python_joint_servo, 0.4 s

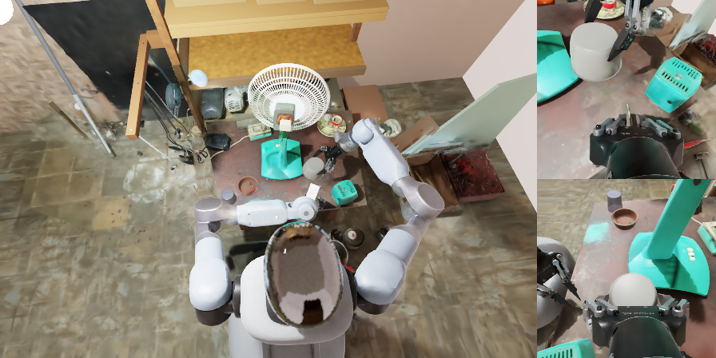R joints 9 47 -42 61 20 -5 -78, 562 -181 104, -5 56 -82, 100 10 0, 91. L joints 4 -79 59 -99 -106 23 -66, 425 -189 41, 45 -36 -82, -51 -85 9, 20. Camera -34 52 1243, 43 -1 -90, -5 -100 -2
right.servo_j([0.151, 0.822, -0.728, 1.070, 0.353, -0.092, -1.362])
right.gripper.move(0.091)
left.servo_j([0.063, -1.374, 1.029, -1.734, -1.854, 0.405, -1.146])
left.gripper.move(0.020)

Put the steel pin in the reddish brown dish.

right.gripper.move(0.050)
left.servo_j([0.065, -1.378, 1.041, -1.722, -1.845, 0.395, -1.139])
